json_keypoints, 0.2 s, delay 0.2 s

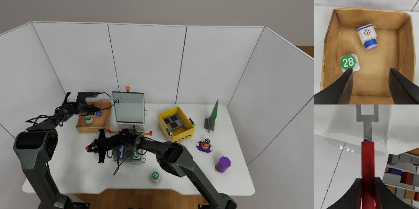R 270 277 138, -2 87 -50, -96 -16 -23, 15. L 500 340 156, 57 4 -82, 6 -100 0, 43. Camera -103 -45 923, 65 -1 -76, 1 -100 2
{"right": {"points": [272.9, 172.5, 197.3, 287.1, 279.3, 141.6, 253.8, 273.9, 133.5]}, "left": {"points": [431.2, 335.5, 253.8, 502.0, 308.7, 155.5, 498.0, 371.7, 155.8]}}

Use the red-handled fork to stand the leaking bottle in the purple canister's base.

{"right": {"points": [277.8, 170.1, 186.9, 285.6, 274.7, 127.9, 266.4, 271.7, 123.4]}, "left": {"points": [431.2, 335.5, 253.7, 502.1, 308.2, 155.4, 498.0, 372.1, 155.6]}}
